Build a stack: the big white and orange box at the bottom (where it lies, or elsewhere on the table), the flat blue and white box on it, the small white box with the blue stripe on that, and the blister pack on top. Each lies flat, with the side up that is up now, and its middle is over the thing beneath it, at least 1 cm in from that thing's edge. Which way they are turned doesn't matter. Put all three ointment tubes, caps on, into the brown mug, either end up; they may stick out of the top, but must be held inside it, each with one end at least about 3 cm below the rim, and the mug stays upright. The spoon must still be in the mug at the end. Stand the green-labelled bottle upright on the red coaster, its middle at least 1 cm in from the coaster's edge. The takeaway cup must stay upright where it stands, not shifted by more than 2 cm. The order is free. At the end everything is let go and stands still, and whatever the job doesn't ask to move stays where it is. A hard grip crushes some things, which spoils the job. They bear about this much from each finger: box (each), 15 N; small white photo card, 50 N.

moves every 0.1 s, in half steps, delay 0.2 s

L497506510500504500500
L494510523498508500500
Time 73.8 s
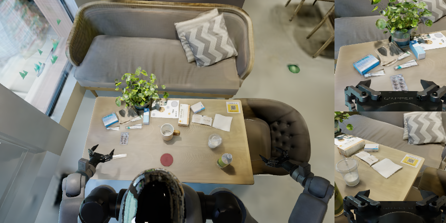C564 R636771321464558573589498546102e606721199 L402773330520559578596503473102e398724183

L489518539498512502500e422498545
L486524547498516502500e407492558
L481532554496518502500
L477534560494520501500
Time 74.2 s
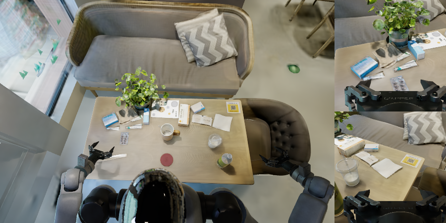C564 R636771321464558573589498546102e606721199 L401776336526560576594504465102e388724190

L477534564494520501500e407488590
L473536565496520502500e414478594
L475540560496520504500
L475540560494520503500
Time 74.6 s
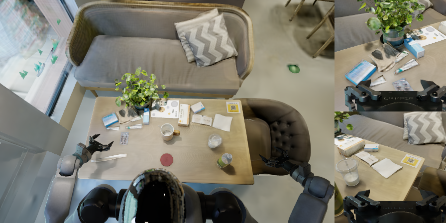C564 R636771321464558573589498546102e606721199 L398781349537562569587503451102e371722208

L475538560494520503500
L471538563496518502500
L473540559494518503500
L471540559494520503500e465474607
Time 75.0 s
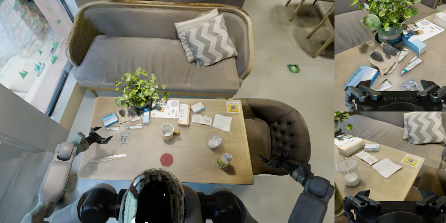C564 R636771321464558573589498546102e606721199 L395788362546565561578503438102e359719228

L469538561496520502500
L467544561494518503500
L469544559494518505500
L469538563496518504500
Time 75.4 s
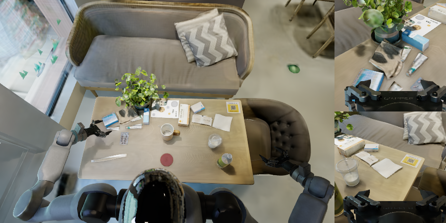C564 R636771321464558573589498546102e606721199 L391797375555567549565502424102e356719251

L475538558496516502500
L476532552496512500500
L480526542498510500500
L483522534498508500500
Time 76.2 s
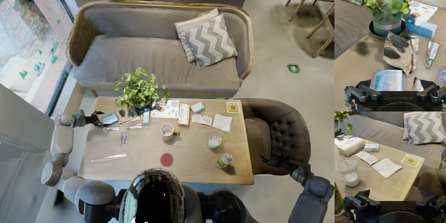C564 R636771321464558573589498546102e606721199 L386806390561570537552501414102e366728279

L495506512500502500500
L493508509
L497508510500504500500
L499506506e504488524
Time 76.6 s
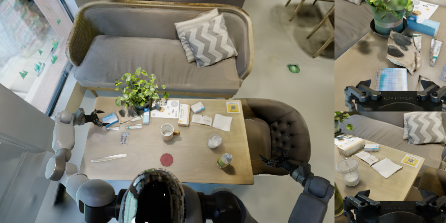C564 R636771321464558573589498546102e606721199 L385808392562570536550501413102e368728285

L496504504e499486516
L492506503
L494502505
hold
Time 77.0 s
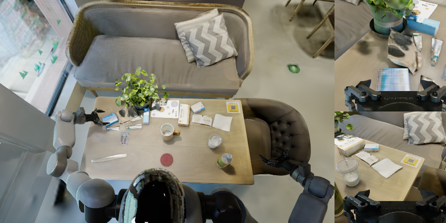C564 R636771321464558573589498546102e606721199 L384809393562570534548500412102e369727288

hold
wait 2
L504512502498502500500
L506522501
L508534503
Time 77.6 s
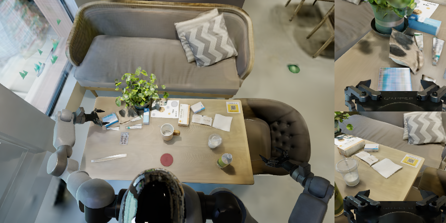C564 R636771321464558573589498546102e606721199 L384810394562571534548500412102e370727290

L504538504
L506534505
L502520504
L498516502500500500495
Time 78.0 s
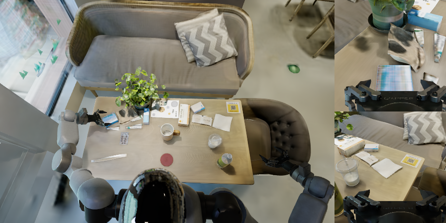C564 R636771321464558573589498546102e606721199 L387817395563571533547500412102e374729294

L498516502500500500495
L504516502498500500492
L502514500498500500492
L502510502500500500492
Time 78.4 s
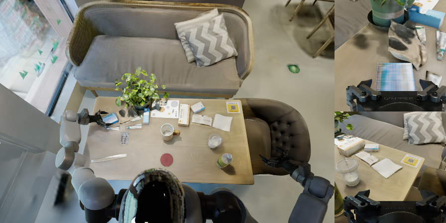C564 R636771321464558573589498546102e606721199 L387820395563571533547500412095e377729297

L500514500500500500492
L500512502500500500492
L500508502500500500492
L498504500500500500492
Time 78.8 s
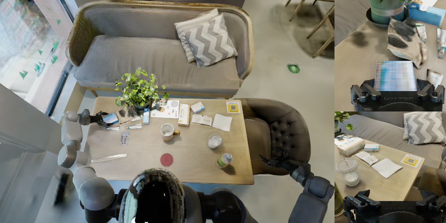C564 R636771321464558573589498546102e606721199 L388822395563571533546500411086e379729299

L498504498498500500492
L500502498498500500493
L500500500500500500495e492496495
L500500500500500500495e489496493
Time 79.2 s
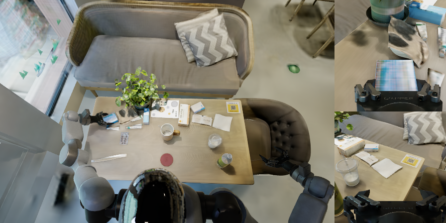C564 R636771321464558573589498546102e606721199 L388822396563571532546499411079e380729301

L496502498500500502495
L498502498500498500506
hold
hold
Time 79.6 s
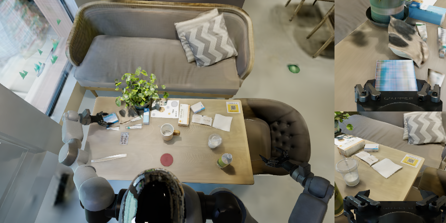C564 R636771321464558573589498546102e606721199 L388822396563571532546500411079e379728301

hold
hold
hold
L502486498
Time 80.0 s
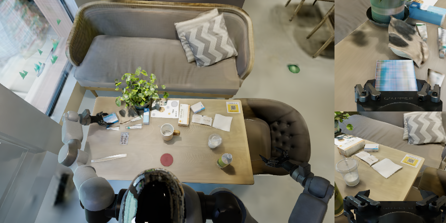C564 R636771321464558573589498546102e606721199 L388822395563571533547499411079e378728299

L502472496
L513442487
L529424481
L551408467504506500500
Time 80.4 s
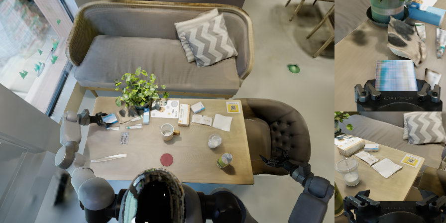C564 R636771321464558573589498546102e606721199 L387816393562572533548498413079e371726290

L575400461504506500500
L589406458502506500500
L597414461502506500500
L596430470504506498500
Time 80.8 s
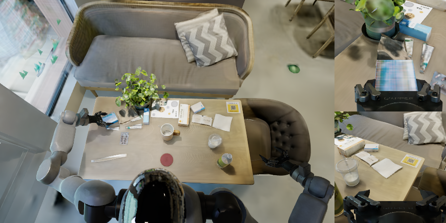C564 R636771321464558573589498546102e606721199 L396801386561572533548499413079e361721277

L590440476504506498500
L583454485
L576460491
L574466494
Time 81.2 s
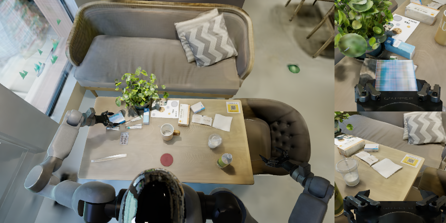C564 R636771321464558573589498546102e606721199 L413790381562571532547499412079e356716270

L574468496
L576470497
L578470501
L579474503
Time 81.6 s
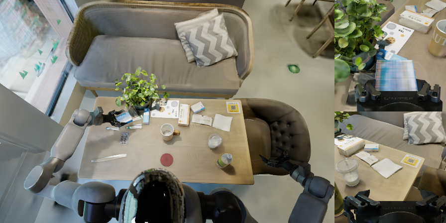C564 R636771321464558573589498546102e606721199 L426785380562572532547499412079e357717270

L579476503
L579480503
L579480507
L579482507
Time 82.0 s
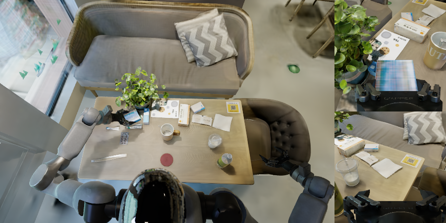C564 R636771321464558573589498546102e606721199 L441781380562571532547499412079e360721273

L577484507
L577486509
L577488509
L577490511e516492549
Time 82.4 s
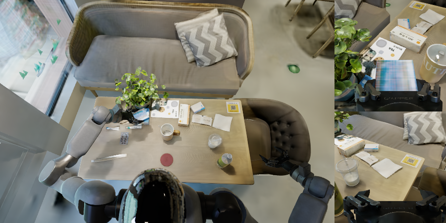C564 R636771321464558573589498546102e606721199 L455780382562571532547499411079e364725279

L575492512e505462558
L569496512
L569498512
L575500514e521472562
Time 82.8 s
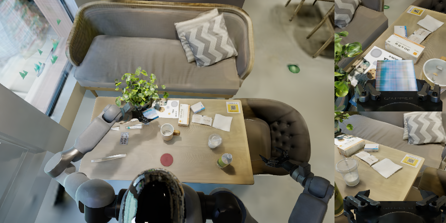C564 R636771321464558573589498546102e606721199 L472779384563571532546500411079e368723290

L572502516e525472562
L570504516
L572508516
L570510518e541492553
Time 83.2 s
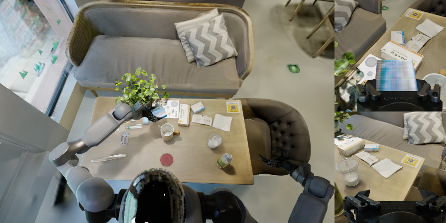C564 R636771321464558573589498546102e606721199 L484780387562571532546500411079e373720299

L568510520e543490553
L566512520
L568514518
L564520521
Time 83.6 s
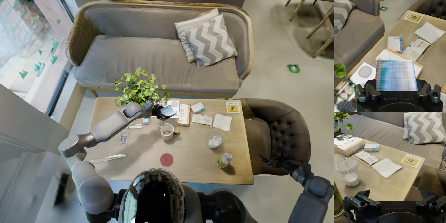C564 R636771321464558573589498546102e606721199 L498783390563571532546500411079e382721308

L562520525498500500500e552492546
L562524525e552484546
L559526529
L554536523
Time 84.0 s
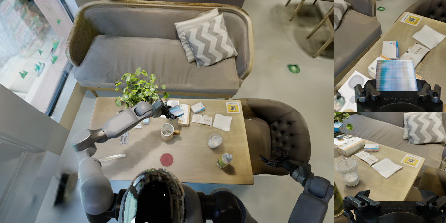C564 R636771321464558573589498546102e606721199 L513789394563571531545499411079e394723316

L552538524
L544544522e551496528
L538546517e544490524
L522534518
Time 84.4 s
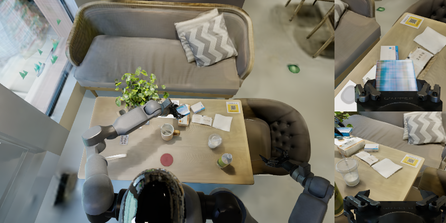C564 R636771321464558573589498546102e606721199 L523796397563571531545498411079e403724321

L513526515
L511524511
L508526505
L508520501e513490511
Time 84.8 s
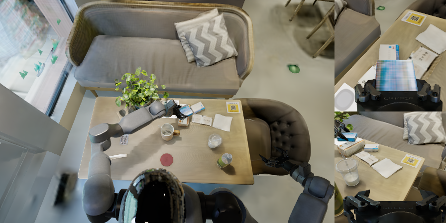C564 R636771321464558573589498546102e606721199 L527803399563571531546499411079e409723324

L506514501e511484511
L506508505
L509506507
L506502505
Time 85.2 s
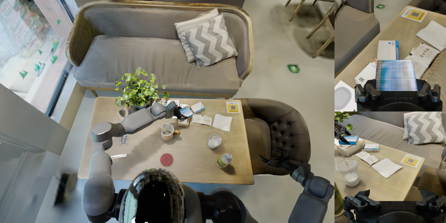C564 R636771321464558573589498546102e606721199 L527807399562572531546499411079e411723325

L504504502
L506506499e507490507
L508510497e507488509
L504502504
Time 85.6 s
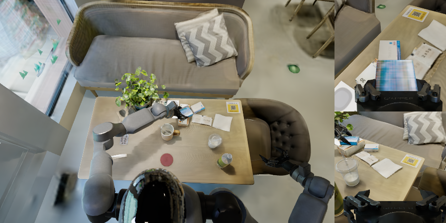C564 R636771321464558573589498546102e606721199 L528809399563571531546498411079e412723325

L502496504
L502496502
L502496502
L502496502
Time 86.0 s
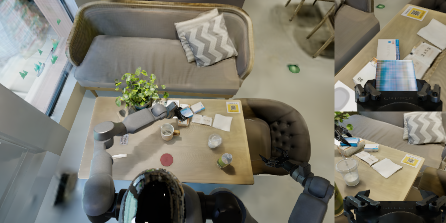C564 R636771321464558573589498546102e606721199 L528809400563571531546499411079e413721326

L502496502
L502496502
L502496502
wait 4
L500500500500500500522
L500500500500500500522
L496482498500500500517
L492464497
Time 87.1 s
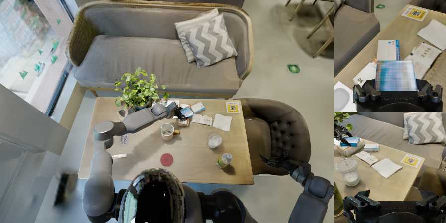C564 R636771321464558573589498546102e606721199 L528809400563572531546499411098e412720326

L490446497
L489438493
L495460494e480470506
L500484498e493480507
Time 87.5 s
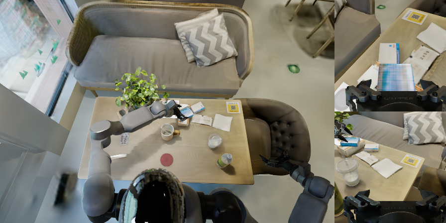C564 R636771321464558573589498546102e606721199 L526800399562572531546499411100e409718326

L498504496
L500504496
hold
hold
